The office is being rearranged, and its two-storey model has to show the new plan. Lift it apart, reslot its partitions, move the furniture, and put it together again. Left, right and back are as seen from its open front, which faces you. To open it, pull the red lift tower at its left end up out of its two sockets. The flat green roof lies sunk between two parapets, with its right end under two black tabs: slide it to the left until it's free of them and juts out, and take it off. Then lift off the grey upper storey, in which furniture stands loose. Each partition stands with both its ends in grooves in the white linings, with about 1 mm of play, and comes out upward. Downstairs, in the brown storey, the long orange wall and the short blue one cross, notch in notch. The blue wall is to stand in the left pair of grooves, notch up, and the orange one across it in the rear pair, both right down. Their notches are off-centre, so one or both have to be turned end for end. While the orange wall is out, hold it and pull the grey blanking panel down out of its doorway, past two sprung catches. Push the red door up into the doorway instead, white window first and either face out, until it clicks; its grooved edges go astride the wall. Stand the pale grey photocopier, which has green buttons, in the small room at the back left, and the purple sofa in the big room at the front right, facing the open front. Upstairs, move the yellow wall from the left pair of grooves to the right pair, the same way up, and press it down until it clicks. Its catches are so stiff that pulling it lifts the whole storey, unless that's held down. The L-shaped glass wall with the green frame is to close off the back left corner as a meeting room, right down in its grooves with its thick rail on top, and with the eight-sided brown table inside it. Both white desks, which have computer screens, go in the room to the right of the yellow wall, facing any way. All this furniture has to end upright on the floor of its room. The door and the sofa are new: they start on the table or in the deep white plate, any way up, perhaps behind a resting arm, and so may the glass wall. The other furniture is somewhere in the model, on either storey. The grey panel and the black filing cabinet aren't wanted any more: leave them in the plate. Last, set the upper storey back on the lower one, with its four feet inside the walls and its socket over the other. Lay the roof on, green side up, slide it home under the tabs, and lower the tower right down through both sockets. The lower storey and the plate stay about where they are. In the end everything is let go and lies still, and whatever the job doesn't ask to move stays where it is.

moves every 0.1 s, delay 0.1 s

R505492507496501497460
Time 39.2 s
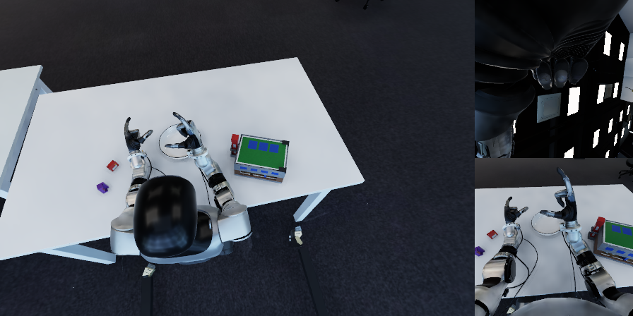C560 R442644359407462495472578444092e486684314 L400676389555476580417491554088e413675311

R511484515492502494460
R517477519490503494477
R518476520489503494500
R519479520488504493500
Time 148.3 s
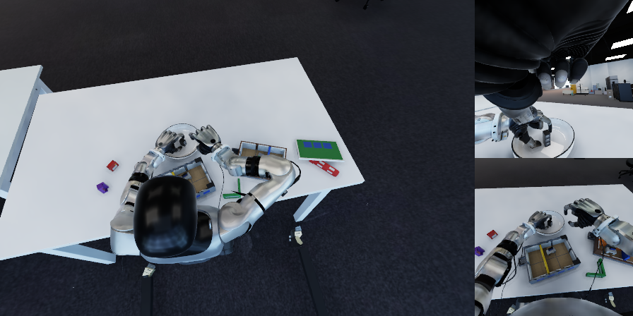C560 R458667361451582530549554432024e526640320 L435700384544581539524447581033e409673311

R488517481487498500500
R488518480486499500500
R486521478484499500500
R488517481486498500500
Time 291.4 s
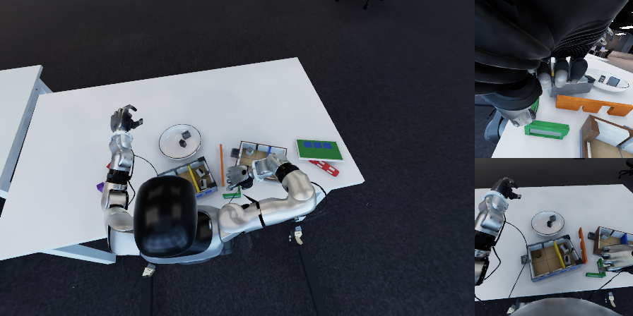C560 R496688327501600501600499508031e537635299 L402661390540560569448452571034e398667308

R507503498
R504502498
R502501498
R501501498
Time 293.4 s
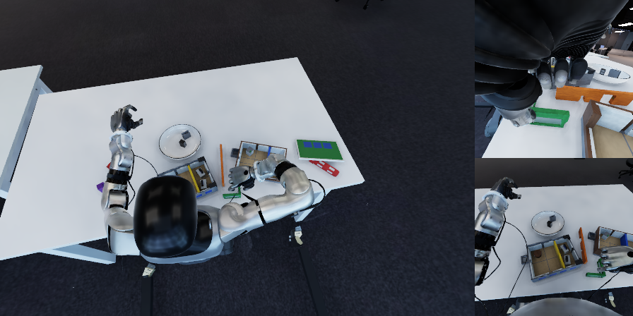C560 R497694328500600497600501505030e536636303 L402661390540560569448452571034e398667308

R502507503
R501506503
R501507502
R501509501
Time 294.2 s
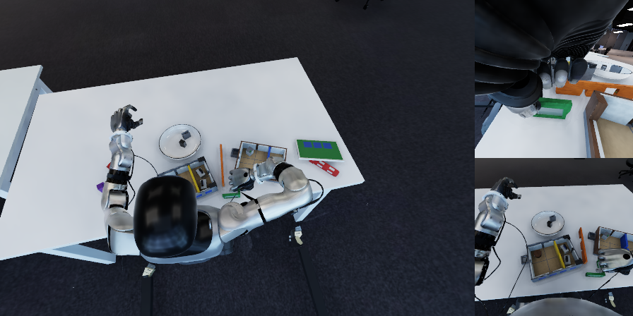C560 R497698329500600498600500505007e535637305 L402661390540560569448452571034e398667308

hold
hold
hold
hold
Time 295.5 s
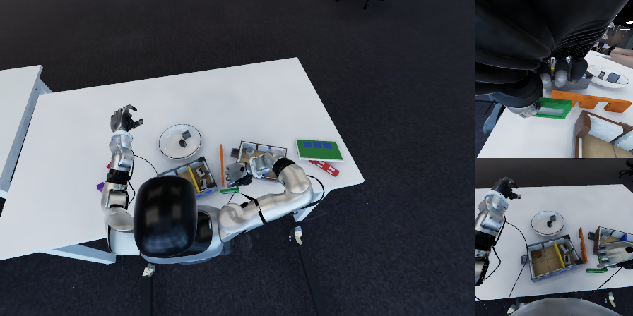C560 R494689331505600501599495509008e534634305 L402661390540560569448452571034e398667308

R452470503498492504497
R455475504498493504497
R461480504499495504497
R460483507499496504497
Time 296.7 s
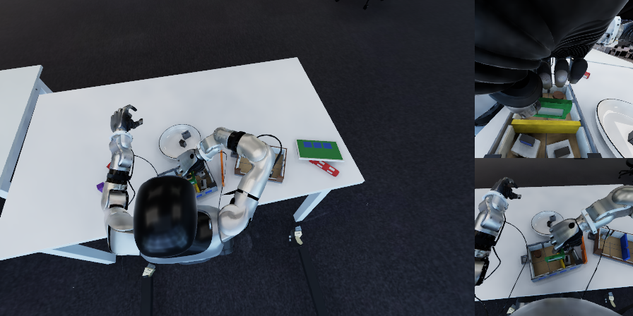C560 R452680335504600499593496537008e508631329 L402661390540560569448452571034e398667308

R477497507500498504497
R481498506500499504497
R483499504500498503497
R483501504500498503497
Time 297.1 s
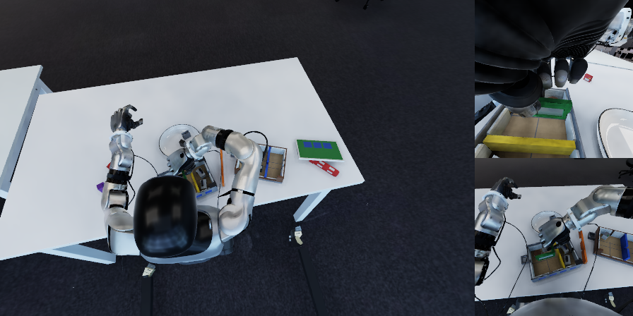C560 R446681336504600499591497540008e501633331 L402661390540560569448452571034e398667308

R486499504500499503497
R488498504500499503497
R488497503500499503497
R489498503500499503497
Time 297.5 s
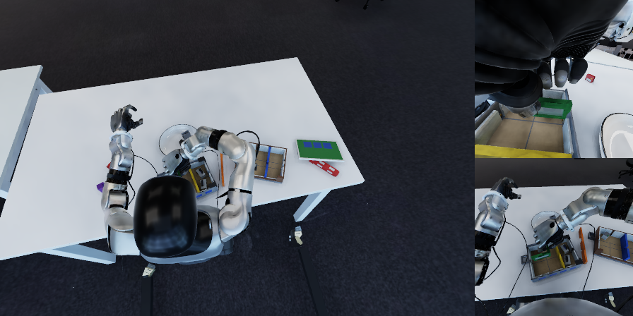C560 R443683337504600499591497542008e496634332 L402661390540560569448452571034e398667308

R489498503500499503497
R490497502499499503497
R492495502499500503497
R495494502499500503497
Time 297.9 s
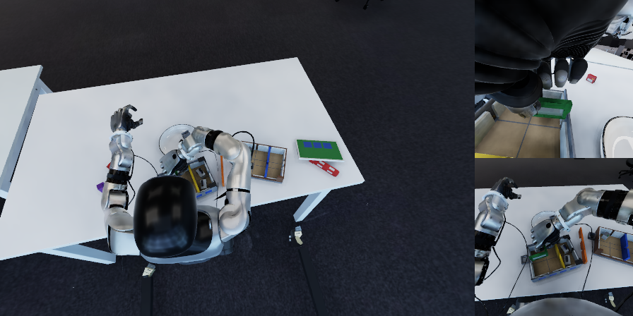C560 R440684338504600499590497544008e493636333 L402661390540560569448452571034e398667308

R496494501500500503497
R496494500
R496494500
R496494500
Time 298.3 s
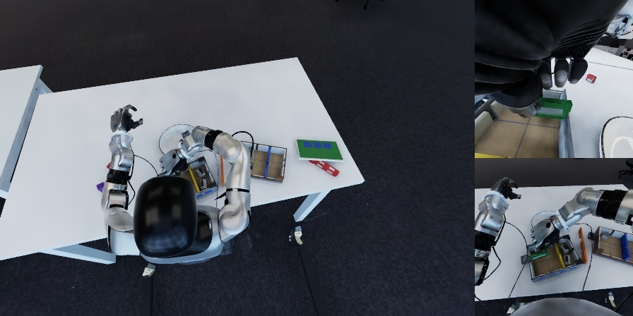C560 R440684338503600499590497544008e493636333 L402661390540560569448452571034e398667308

R496495500
R497496501
R498497501
R499498501
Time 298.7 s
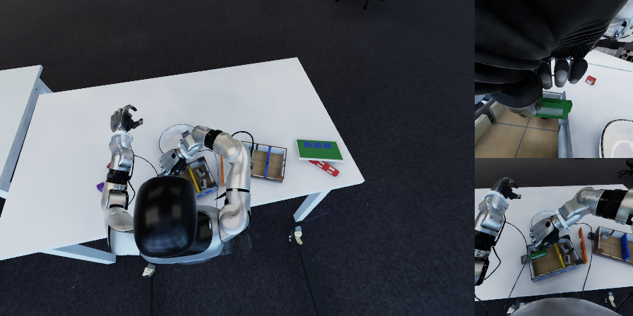C560 R439683338502600499590499544008e493636333 L402661390540560569448452571034e398667308

R499498499
hold
hold
hold
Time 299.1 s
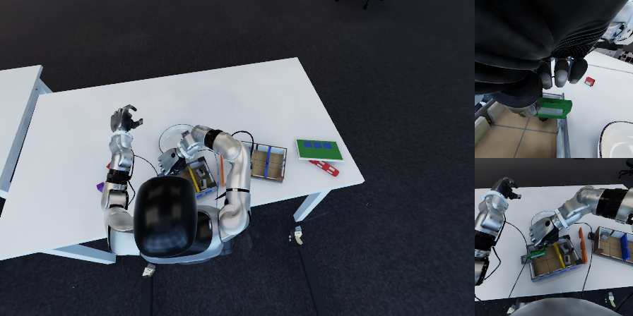C560 R439683338501600499590500544008e493636333 L402661390540560569448452571034e398667308

hold
R501503499498502500497
R501506497497503499497
R501506497497503499497
R502505498
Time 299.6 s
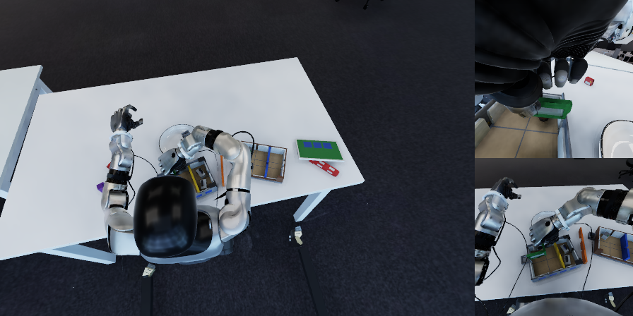C560 R439683338501600498591500542008e493636333 L402661390540560569448452571034e398667308

R502504499
R502503500
R501503500
R502504500
R501503500
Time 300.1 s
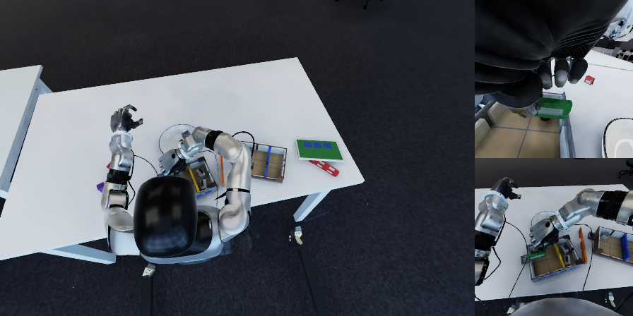C560 R439684337501600497591500541008e494636333 L402661390540560569448452571034e398667308

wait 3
R501500500
hold
R501502499
R501504499
R501506500
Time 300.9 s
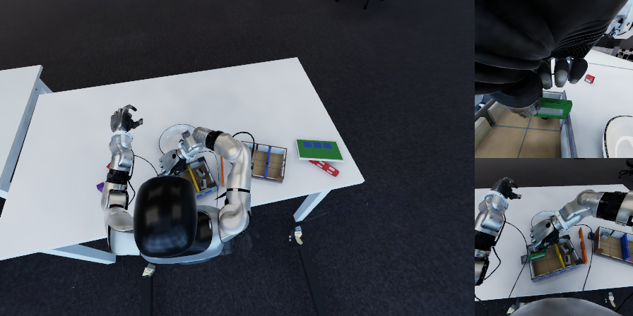C560 R439685337501600495591500541008e494637333 L402661390540560569448452571034e398667308

R501507501
R500507501
R500507501
R500508501
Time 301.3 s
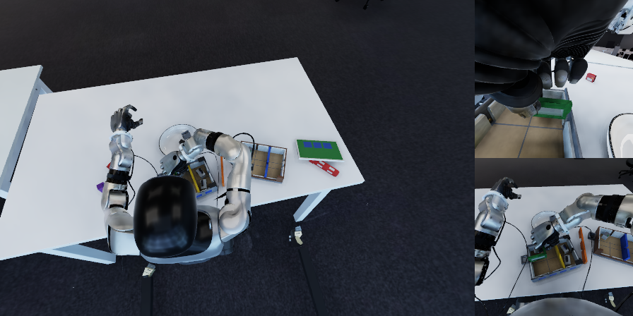C560 R439687337502600495591501541008e494638333 L402661390540560569448452571034e398667308

R500509502
R500507501
R500507501
R501508502
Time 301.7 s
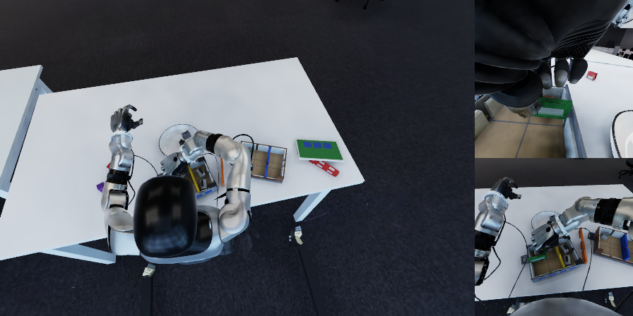C560 R439689337501600495591501541008e493639333 L402661390540560569448452571034e398667308

R500508501
R501508502
R501510501
R501510501
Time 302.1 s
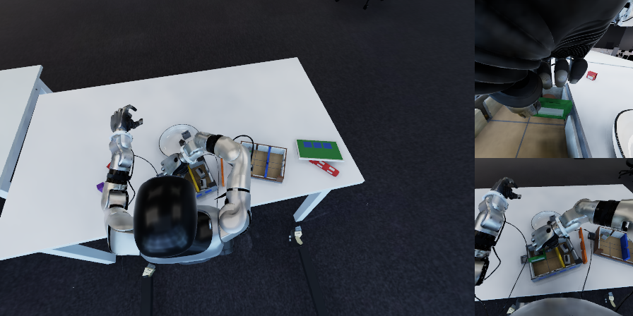C560 R439690337499600494591503541008e493641333 L402661390540560569448452571034e398667308

R501513501
R501511500
R501509501
R502505502
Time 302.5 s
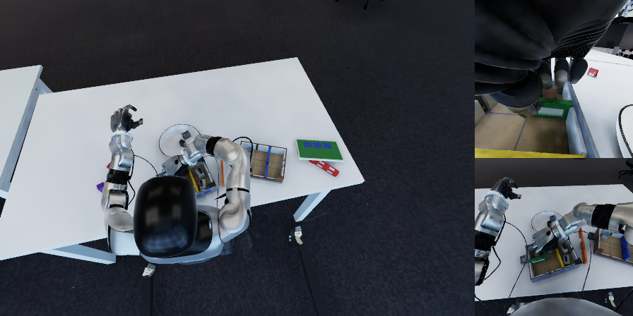C560 R439694337501600495591501541008e493642334 L402661390540560569448452571034e398667308

R502504501
R502502501
R501502501
R501502501
R502502501
R501501501
hold
R501501501500500500518
R501501501500500500518
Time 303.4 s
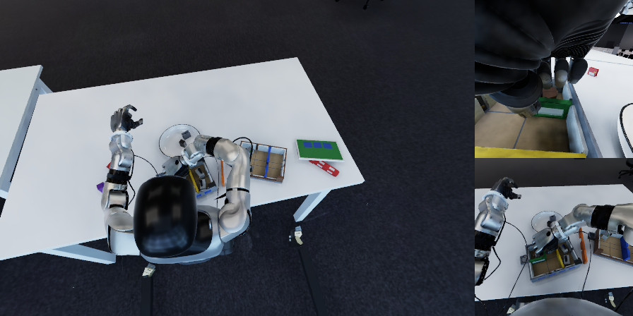C560 R439694337501600495591501541008e493643334 L402661390540560569448452571034e398667308

R501501501500500500510
hold
R499498499
R499498499
R499499499
R499499499
hold
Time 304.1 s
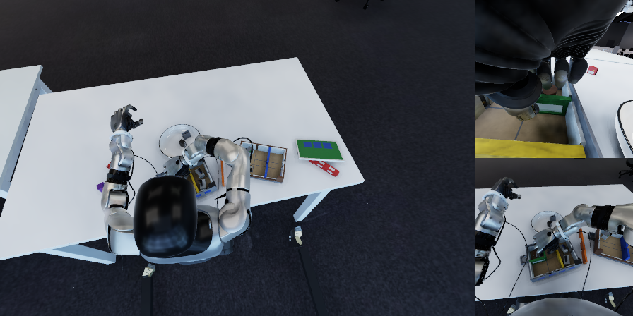C560 R440695337502600496591500541017e493643334 L402661390540560569448452571034e398667308

hold
hold
R499488500
R499477500
R502470500
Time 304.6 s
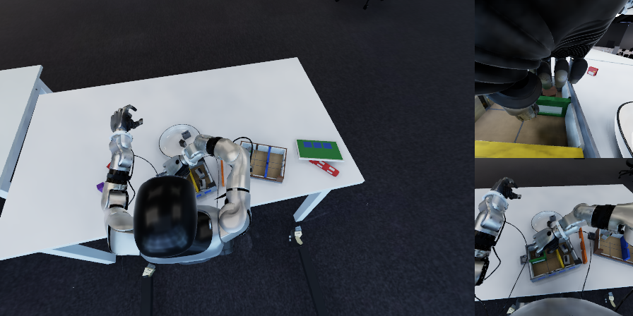C560 R440693338501600496591500541017e493642333 L402661390540560569448452571034e398667308

R504470498500501500500
R518478500503503500513
R529485502505506501513
R537494504507507501507
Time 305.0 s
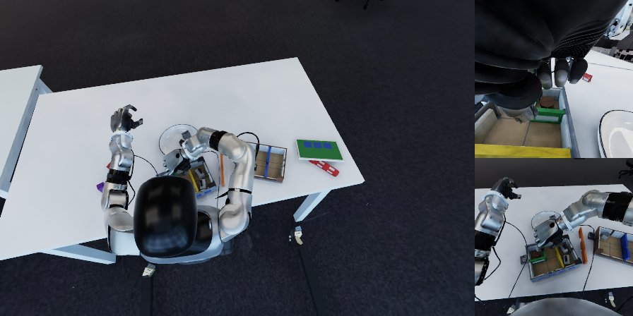C560 R446683339500600499593500536027e500635332 L402661390540560569448452571034e398667308

R539499504508506500500
R532502503508505499500
R533503504508505499500
R535504504508506499500
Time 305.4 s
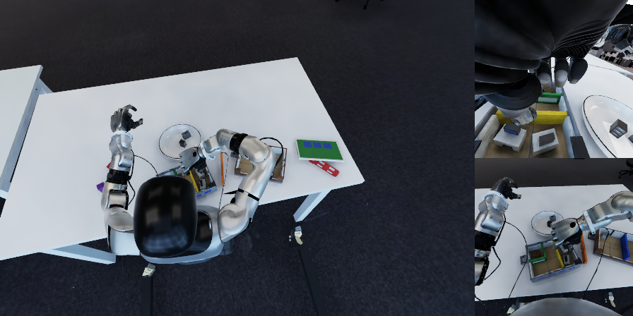C560 R457682341500600506596499528027e513633327 L402661390540560569448452571034e398667308

R536505505507506499500
R536506504507506499500
R537506504507506500500
R536505504507506500500e525507478
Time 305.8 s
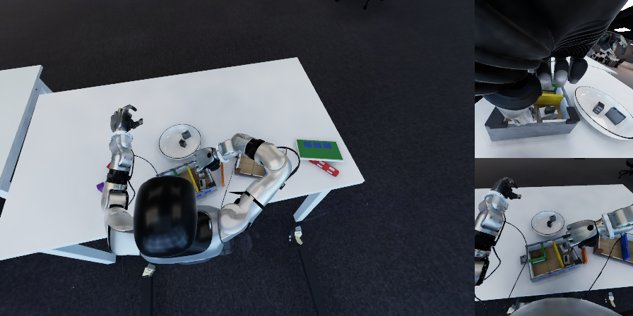C560 R469682343500599515598497519027e523633320 L402661390540560569448452571034e398667308

R536506504507505499500
R536504505508505499500
R534502505508505499500
R535504504507505499500
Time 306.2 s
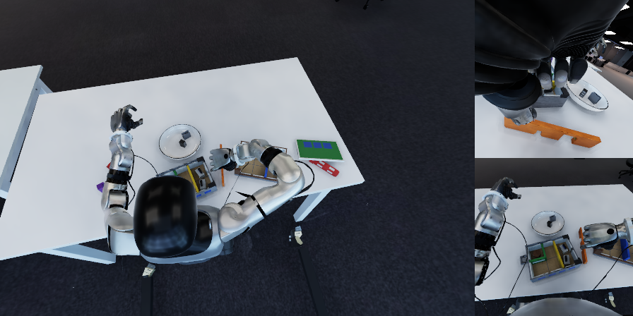C560 R484684345502597524600496507027e532635311 L402661390540560569448452571034e398667308

R537504504507505499500
R536505505507505499500
R537505505507506499500
R539505507507507499500
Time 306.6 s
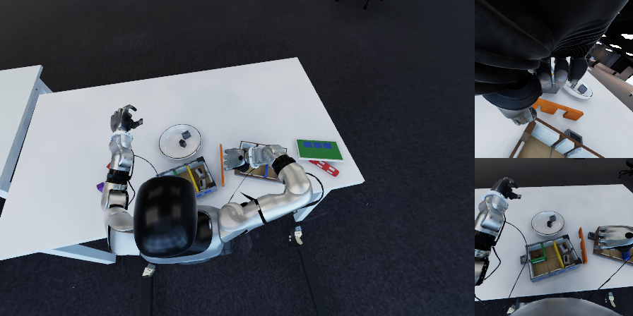C560 R494684346502595531600497501027e535635304 L402661390540560569448452571034e398667308

R538505506506507499500
R538506506506507499500
R538506506507507499500
R537506506506507499500
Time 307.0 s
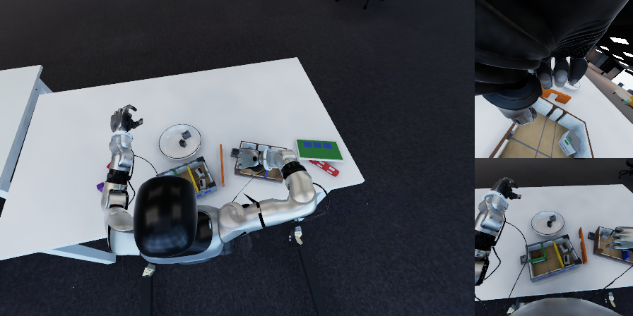C560 R509685349505592540600499491027e537636298 L402661390540560569448452571034e398667308

R526505504504505499500
R521505503503504499500
R520504502503504499500
R520505501503504499500
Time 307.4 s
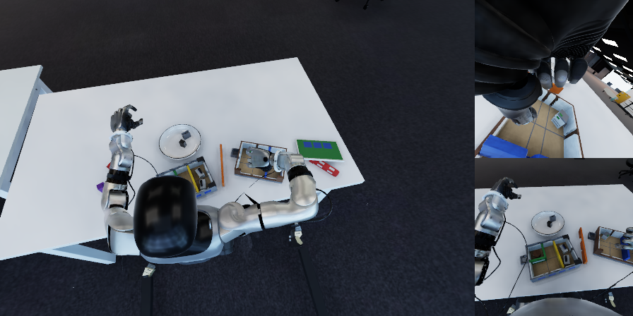C560 R515685350506590544599500486027e538636296 L402661390540560569448452571034e398667308

R518504501502503499500
R515505500501502499500
R513504500501502498500
R512505500
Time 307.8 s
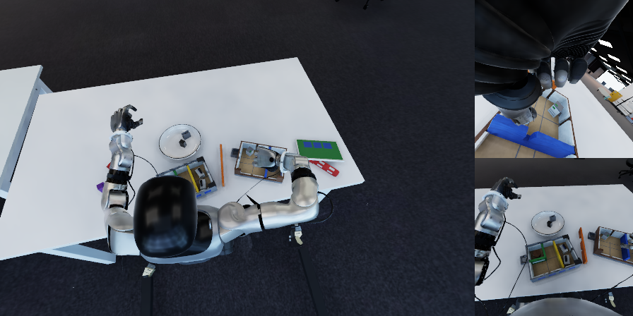C560 R520685351508588547598501483027e538636295 L402661390540560569448452571034e398667308

R511505500501502499500
R512505500
R510504499500502499500
R507504498
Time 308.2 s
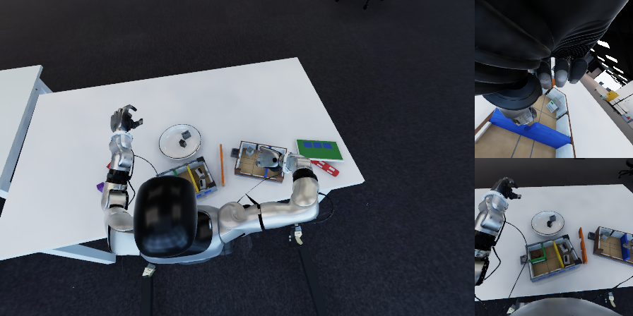C560 R523685352508587548598501481028e538636295 L402661390540560569448452571034e398667308

R504505497
R503505497
R503505498
R503504498
